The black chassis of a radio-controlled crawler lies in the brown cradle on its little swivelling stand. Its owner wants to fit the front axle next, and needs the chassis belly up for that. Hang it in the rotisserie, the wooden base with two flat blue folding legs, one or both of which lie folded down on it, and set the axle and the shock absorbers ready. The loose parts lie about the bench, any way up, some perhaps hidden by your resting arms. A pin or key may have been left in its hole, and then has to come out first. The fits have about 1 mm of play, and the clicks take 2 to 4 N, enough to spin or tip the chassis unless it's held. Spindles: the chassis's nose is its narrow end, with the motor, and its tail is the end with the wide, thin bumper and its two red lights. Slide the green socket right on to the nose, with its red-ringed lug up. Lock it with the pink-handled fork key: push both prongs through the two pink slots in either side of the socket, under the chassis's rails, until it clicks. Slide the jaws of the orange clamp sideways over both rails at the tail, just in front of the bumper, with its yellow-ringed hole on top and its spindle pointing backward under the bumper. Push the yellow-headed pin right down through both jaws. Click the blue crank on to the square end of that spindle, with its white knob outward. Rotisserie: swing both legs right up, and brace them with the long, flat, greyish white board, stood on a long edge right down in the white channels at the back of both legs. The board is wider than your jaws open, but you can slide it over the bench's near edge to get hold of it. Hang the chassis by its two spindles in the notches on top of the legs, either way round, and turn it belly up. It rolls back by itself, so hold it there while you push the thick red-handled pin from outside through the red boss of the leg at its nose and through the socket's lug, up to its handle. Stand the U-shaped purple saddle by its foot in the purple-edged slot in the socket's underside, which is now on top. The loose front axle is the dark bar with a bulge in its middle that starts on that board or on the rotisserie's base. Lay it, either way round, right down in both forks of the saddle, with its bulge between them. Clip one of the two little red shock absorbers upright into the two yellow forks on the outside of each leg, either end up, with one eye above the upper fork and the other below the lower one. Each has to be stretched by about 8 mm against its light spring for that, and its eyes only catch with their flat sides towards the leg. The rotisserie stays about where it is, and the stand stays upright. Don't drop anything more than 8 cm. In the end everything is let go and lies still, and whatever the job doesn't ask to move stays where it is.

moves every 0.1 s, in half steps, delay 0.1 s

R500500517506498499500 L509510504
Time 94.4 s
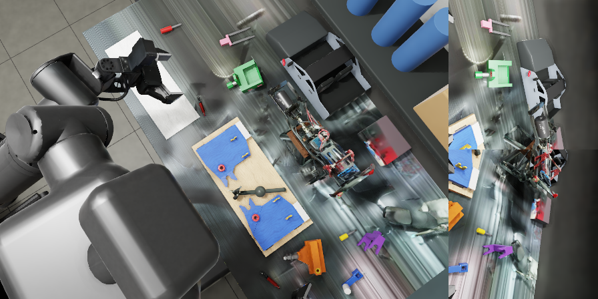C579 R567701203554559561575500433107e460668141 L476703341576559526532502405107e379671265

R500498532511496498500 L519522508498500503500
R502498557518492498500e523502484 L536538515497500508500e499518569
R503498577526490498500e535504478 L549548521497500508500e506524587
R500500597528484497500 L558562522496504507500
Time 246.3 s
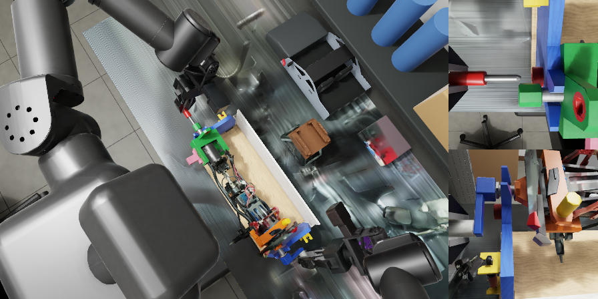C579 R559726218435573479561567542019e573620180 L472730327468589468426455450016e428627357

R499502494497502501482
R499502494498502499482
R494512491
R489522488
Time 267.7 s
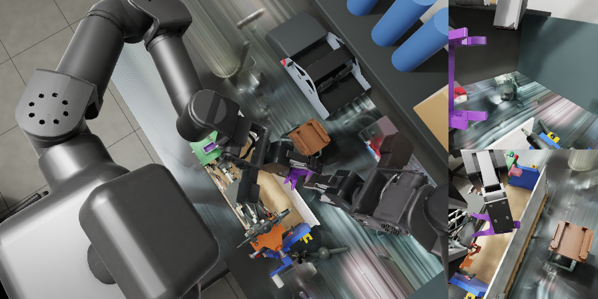C579 R554673263465592516575538446048e559579193 L557691273585543469453588496085e456649351

R536544450492510494510 L468506522480506518490
R540560440489512495500 L459508528473508525490
R542570432488514497500 L455506537469506527490
R542572432489514495500 L451506537468508529490
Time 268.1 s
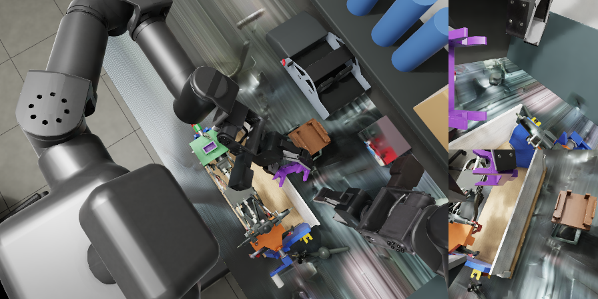C579 R563682253470595512572531438060e559580191 L549692275575549456440579486085e445646354

R540578430489516495500 L441508537466506528490
R537582435488516497500 L436510537465502527490
R534586439488514497500 L425514532462498527490
R535588441489514495500 L419512527462496527490e417496490
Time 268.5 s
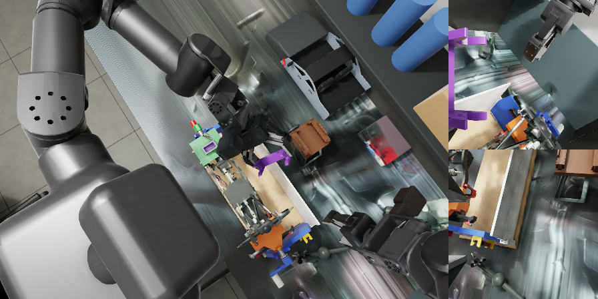C579 R571698240475597507567522429060e564586187 L536693280563549440425559471085e430642355

R530592445488516497500 L411516524462496527490
R528596449488516497500 L407516524460494526490
R527600453487514494500e527570492 L404518524462492527490
R524600454487514494500e527578489 L403518521462492527490
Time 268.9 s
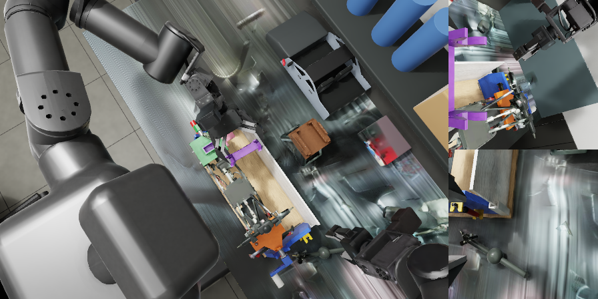C579 R578717230481598502560513421060e568596188 L518695284556541428417534455085e414640353

R518592464491514499500 L412516520464492524490
R516584465491512499500 L420516518467494524490
R514564473492508497500 L438522513476496518490
R507546478494506498500e507542490 L456526511485496512490
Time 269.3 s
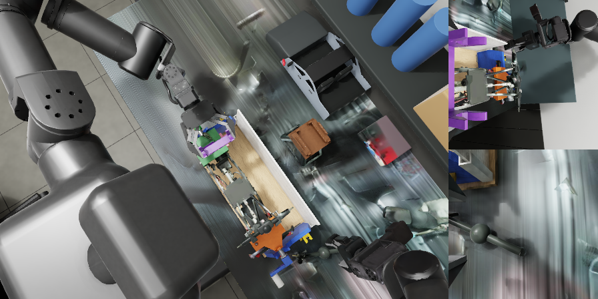C579 R583733223483599497553507416060e572608188 L502696287553532421416510447085e404636349

R505524489e505530482 L477534506492498509490
R499508497 L489540505
L496524499
L497510501
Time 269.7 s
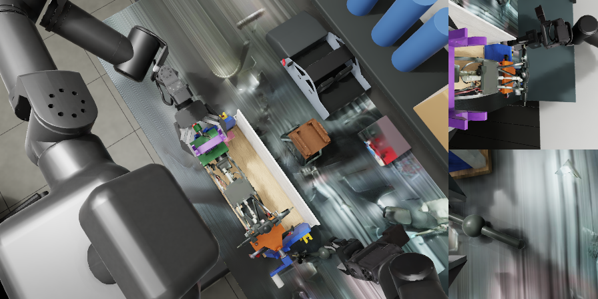C579 R584739221484599495551504414060e573614186 L497703289552529420416501446085e404638349

hold
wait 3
R498514499 L498504499498498499490
R496526499 L498508499499498497490
R489536498 L497510501
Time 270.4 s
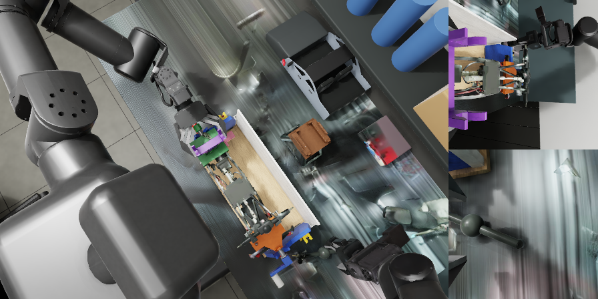C579 R584740220484599495551504414060e573615186 L497704289553529420417502445085e404638349

R488540499 L499508502502498497490
R488542499 L500510500
R488542499500498500500 L498512499
R488538499 L500512500
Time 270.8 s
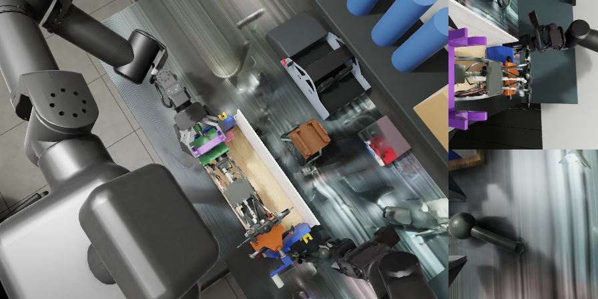C579 R582748220484599495551504414060e574620188 L497706289554529421417504444085e405639349

R489534498 L500514500
R494520501500498500460 L500514500
R497508501498498499460 L499514502
R499502504500498500460 L499514502
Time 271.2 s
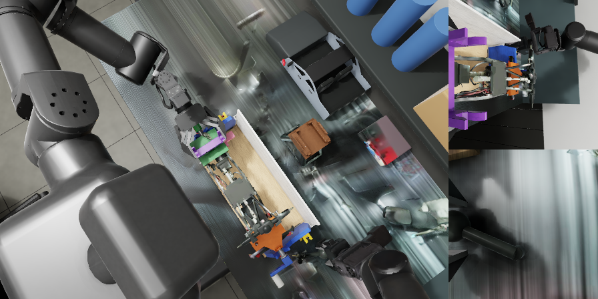C579 R581753220484599495552504414042e574624190 L497708289554528421417504444085e406641349

R499502502500500500466e500506493 L500514500
R499502502500500500465e501506491 L500510500
R499502502500500500465 L500504500
L500504500
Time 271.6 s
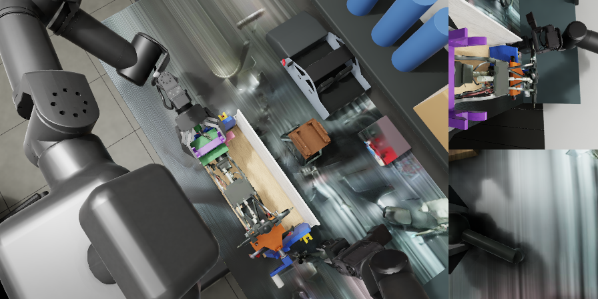C579 R581753220484599495552503415035e574624189 L497710289554528421417504444085e407642350

L500504500
L500504500
L499504502
L499504502
L500504500
L500504500
L500504500
L500504500
L499504502
L499504502
L500502500
L500500500
L499500502499500502523
L499500502499500502523
L500500500500500500520
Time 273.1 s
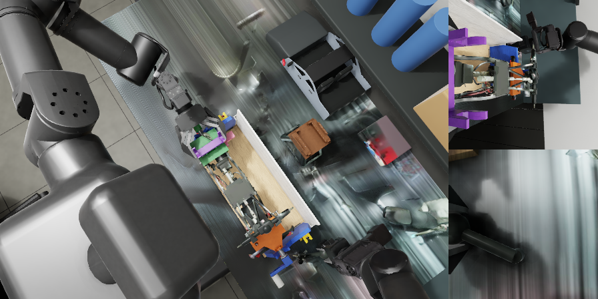C579 R581753220484599494552503415035e574624189 L497710289554528421417503444094e407642350

L498500499500500500506
hold
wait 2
R498484499 L491494513
R498466499 L481490528
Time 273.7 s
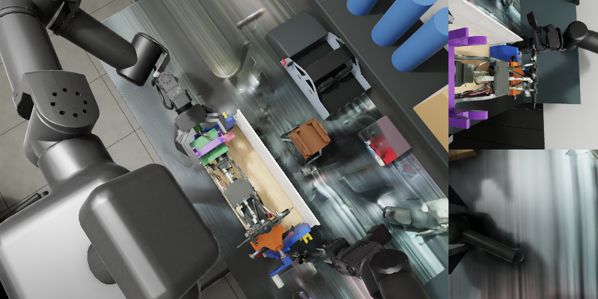C579 R581753220484599494552503415035e574623189 L496710289554528421417503444107e406641349

R499440502501496498490 L471486550
R499426502502492497490 L462480563
R496416502501480491490 L460478570
R494410498499468487490 L460478570
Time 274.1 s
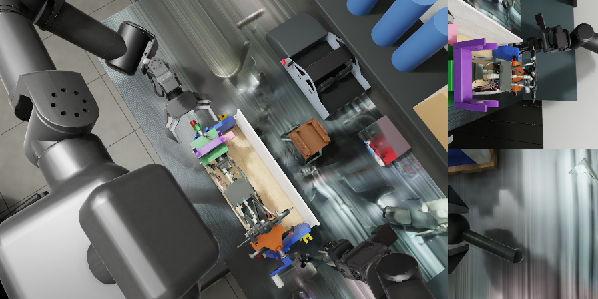C579 R580741219487599493557502418035e573615184 L489706299554528420417503445107e402637348

R487402501499462487490 L469482556
R487398501498460484490 L478488543
R486396503498460484490 L489492524
R486396503500460486490e470440455 L498496511
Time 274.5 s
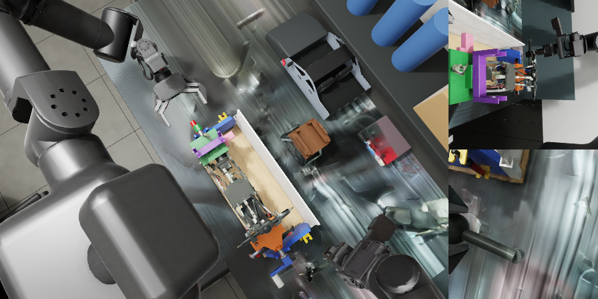C579 R577722218500599489577493437035e569601178 L483703308554528421417503445107e398633346

R482402512505464486490e469450453 L502496504
R475408526510468492490 L502498504
R466414542516476498490 L501498503
R461418553521484502490
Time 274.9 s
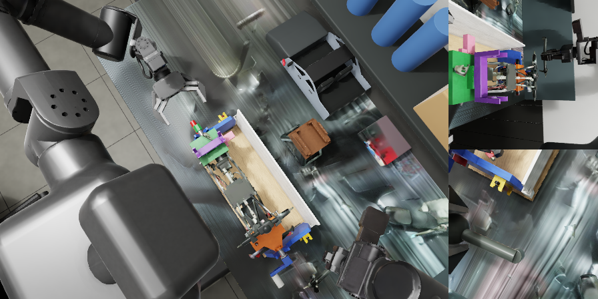C579 R573704221509599493590489457035e563590170 L483703309554528421417503444107e397633346

R452428567527490506490
R446438577531496511490
R444446583532500517490
R443450584534502518490
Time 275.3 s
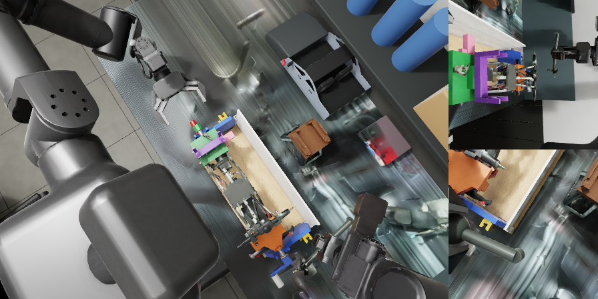C579 R562690235501599513592504461035e559587164 L483703309554528421417503444107e397633346

R440456585534504518490
R434462583531504519490
R427474579524504519490
R422482575519502518490
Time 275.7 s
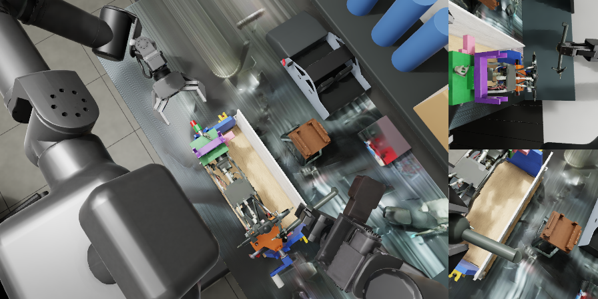C579 R551682251491594533589523461035e559588162 L483703309554528421417503444107e397632346

R416496571513500516490
R412506569509502516490
R407518562503500514490e516490591
R407526558498500511490e512496603
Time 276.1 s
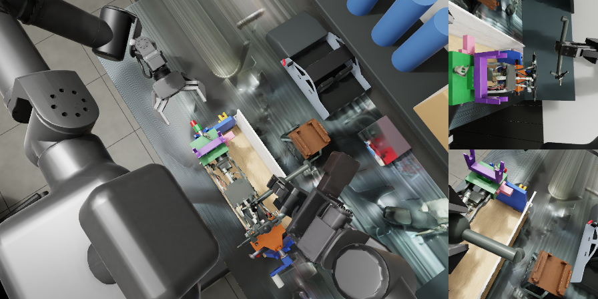C579 R533681268480587544583539461035e563588175 L483703309554528421417503444107e397632346

R404530556496500509490
R404530556497500512490
R404532553497498512490
R407530555497500512490
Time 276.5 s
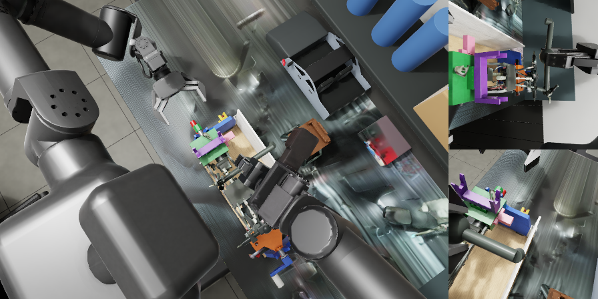C579 R515687280474587543580544459035e565590196 L483703309554528421417503444107e397632346

R412528554498500511490e508562588
R419526551498500511490e507576575
R434518540498500511490
R452512528498500506490
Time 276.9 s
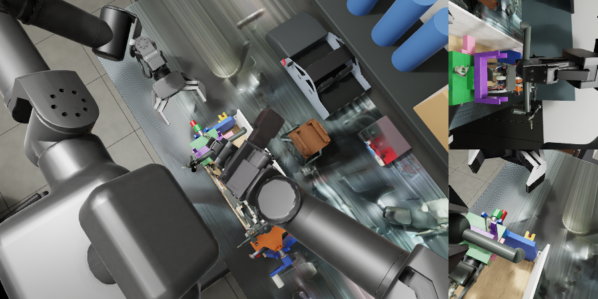C579 R500692290469586541576548457035e566599212 L483703309554528421417503444107e397632346

R478504514e505536513
R491500503e509530497
R496498502
R501496503
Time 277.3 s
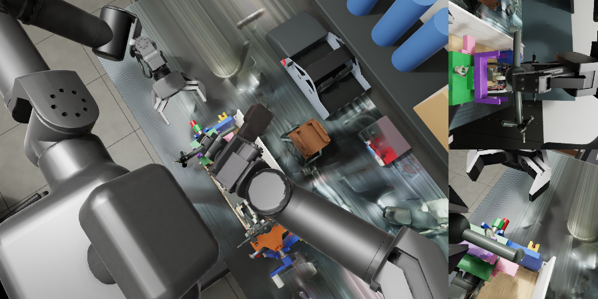C579 R494694293467585540575549456035e566606217 L483703309554528421417503444107e397632346

R501496503
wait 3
R501506503
R499514502501498498490
R497518501e511544498
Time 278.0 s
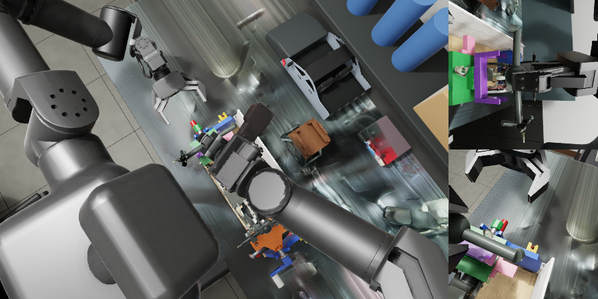C579 R494694294467585541575550457035e566607217 L483703309554528421417503444107e397632346

R496518499e514554493
R494510501
R497510501
R501510503e506532495
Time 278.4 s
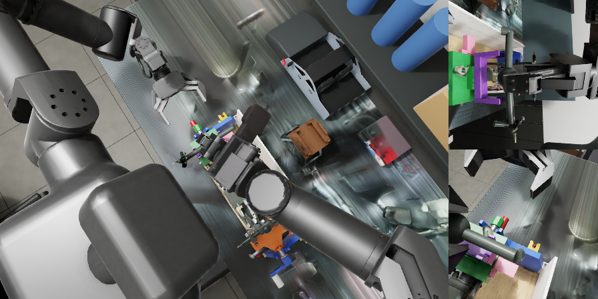C579 R493697294467586540576549457035e568613217 L483703309554528421417503444107e397632346

R498514499e507538493
R496510499
R498508499
R500508500
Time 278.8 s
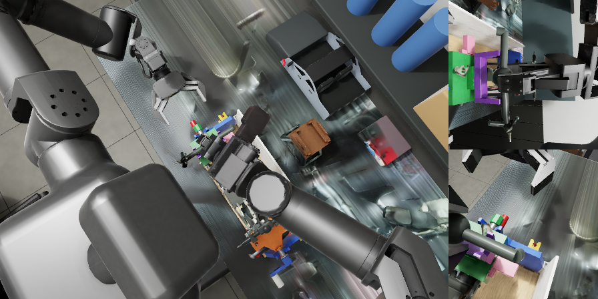C579 R493699294467585540576549457035e568619216 L483703309554528421417503444107e397632346

R500510500e503526495
R500510500e503530495
R497508501
R499508502
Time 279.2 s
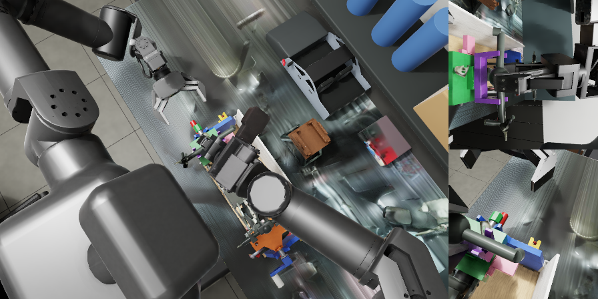C579 R493701294467586540576549457035e569622215 L483703309554528421417503444107e397632346

R500508500
R498510499
R497510498
R498512499e501520498
